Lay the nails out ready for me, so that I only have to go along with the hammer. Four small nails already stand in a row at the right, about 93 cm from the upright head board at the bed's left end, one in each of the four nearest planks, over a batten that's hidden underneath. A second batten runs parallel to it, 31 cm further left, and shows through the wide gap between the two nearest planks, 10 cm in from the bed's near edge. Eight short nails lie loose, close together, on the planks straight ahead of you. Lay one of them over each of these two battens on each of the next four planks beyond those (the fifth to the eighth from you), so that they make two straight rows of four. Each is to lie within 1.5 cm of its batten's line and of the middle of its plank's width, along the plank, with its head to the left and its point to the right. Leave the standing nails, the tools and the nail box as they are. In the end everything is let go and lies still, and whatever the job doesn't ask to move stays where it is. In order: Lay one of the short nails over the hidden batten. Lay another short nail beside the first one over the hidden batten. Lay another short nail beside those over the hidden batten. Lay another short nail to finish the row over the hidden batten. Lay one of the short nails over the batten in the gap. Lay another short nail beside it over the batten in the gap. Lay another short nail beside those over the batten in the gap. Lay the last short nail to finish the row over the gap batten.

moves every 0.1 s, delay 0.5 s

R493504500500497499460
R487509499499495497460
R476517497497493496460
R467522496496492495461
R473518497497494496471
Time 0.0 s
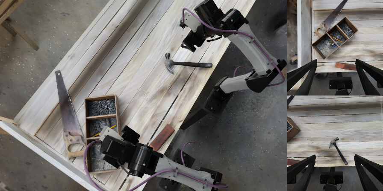C574 R550718376461589526556501583090 L475718262460588526555500584090

R473519495497496496490
R472519493497496496500
R471520492497496496500
R470523490497496496500
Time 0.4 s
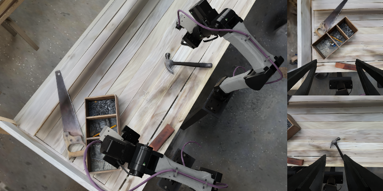C574 R546722375463591521552501586031 L475718262460588526555500584090

R470524489497496496500
R472523487497496496500
R472526485497496495500
R473528483497496494500
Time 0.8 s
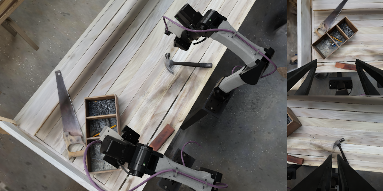C574 R537729372467593514545502589012 L475718262460588526555500584090

R474527482498497494500
R476528480498497494500
R477529480498497494500
R478529479499496494500
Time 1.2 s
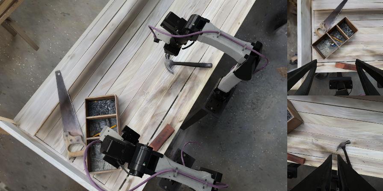C574 R527738368472596507539504592012 L475718262460588526555500584090

R480531477499496493500
R481532475499496493500
R482531475499496493500
R484532474500496493500
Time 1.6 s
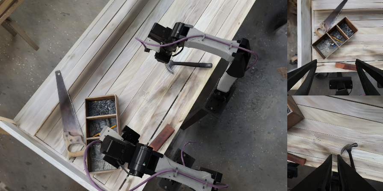C574 R519746362477597503534504594012 L475718262460588526555500584090

R486532473500496493500
R487532472500496493500
R492522481500498495500
R494523481501498495500
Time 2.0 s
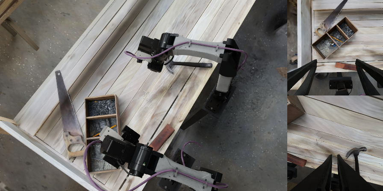C574 R513755354484599500528504596012 L475718262460588526555500584090

R495522481501497495500
R496525478501496494500
R498523481501497494500
R499519485501497495500
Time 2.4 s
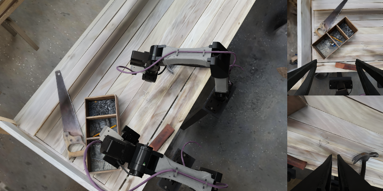C574 R507767343492600498521503598012 L475718262460588526555500584090

R500515489502497496500
R501514490502496496500
R502514490501496495500
R503513491501497495500
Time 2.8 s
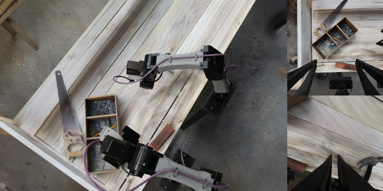C574 R505772338495600498517502598012 L475718262460588526555500584090

R503510494501497496500
R503508494501497497500
R502508494501496497500
R503510493501495496500
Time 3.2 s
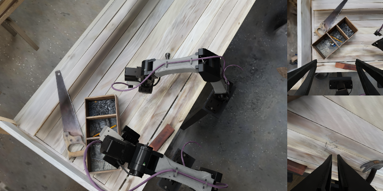C574 R504776334497600499514501599012 L475718262460588526555500584090

R504510494501495496500
R504507496501497496500
R504504498501499497500
R504504499501499497500
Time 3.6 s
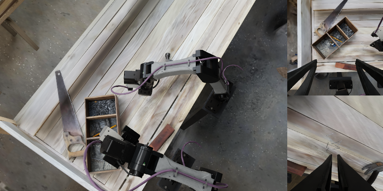C574 R504778332498600499512501599012 L475718262460588526555500584090

R504504499501499497500
R504504499501499497500
R504504499501499497500
R504504499501499497500
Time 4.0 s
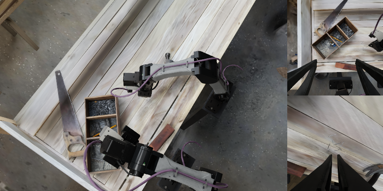C574 R504780331499600499509501600012 L475718262460588526555500584090

R504503498501499497500
R504502498
R503500499
R502499500
R502499501
R502499500
R502499500
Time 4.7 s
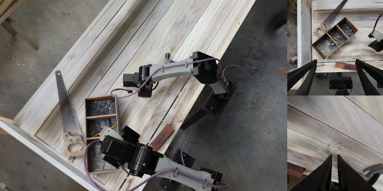C574 R504781331500600500509500600012 L475718262460588526555500584090

R502499500
R502499500
R502499500
R502499500
R502499500
R501495498500506501506
R501490496500512504506
R502492492499518506500
R503494488499523507500
R504497487499526508500
R501499486498528509500
R501500489498529508500
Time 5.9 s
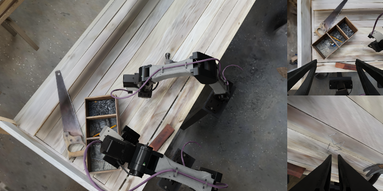C574 R504781330501600500512500599017 L475718262460588526555500584090

R499499492498529508500
R497496494498527507500
R496493496498525507500
R497494498498518505500
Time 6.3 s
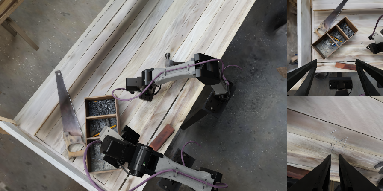C574 R507783326499600500532501595017 L475718262460588526555500584090

R499497500499511503500
R500499500500506502500
R501501500500504501500
R503504500500503500500
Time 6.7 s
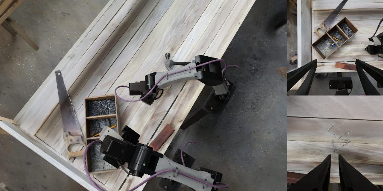C574 R509786324497600500552502585017 L475718262460588526555500584090

R504506501500502499500
R504506501
R504505501
R504505500
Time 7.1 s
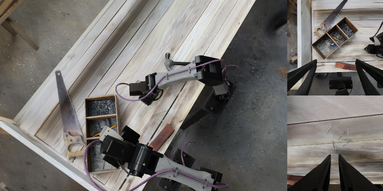C574 R508786323496600499561503579017 L475718262460588526555500584090

R504504500
R504504501
R504504501
R504504501
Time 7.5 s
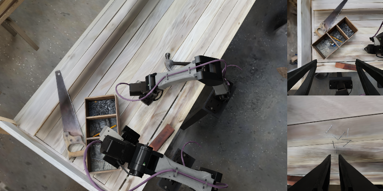C574 R508787323495600499562503579017 L475718262460588526555500584090

R504504500
R504504500
R503503501
R502502500
R502502500
R502502501
R502502500
R502502500
R502502500
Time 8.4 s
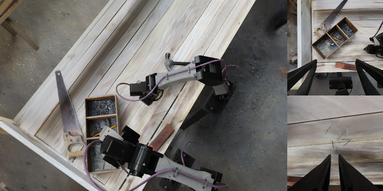C574 R509787323496600499562503578017 L475718262460588526555500584090

R502502500
R502502500
R502502500
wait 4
R502506501500500498500
R504511501500500496500
R504512500500500496500
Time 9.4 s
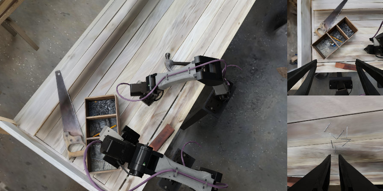C574 R509788323496600500562503578017 L475718262460588526555500584090

R504512500500500496500
R503509501500500497500
R503508500500500497500
R503508500500500497500
R503508500500500497500
R503508501
R503509501500500497500
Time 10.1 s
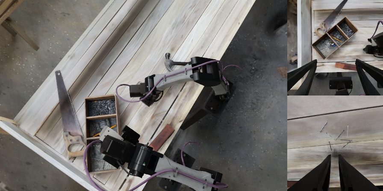C574 R510792324500600500562500578017 L475718262460588526555500584090

R503508501500500497500
R503508500500500497500
R503508500500500497500
R503508501500500497500
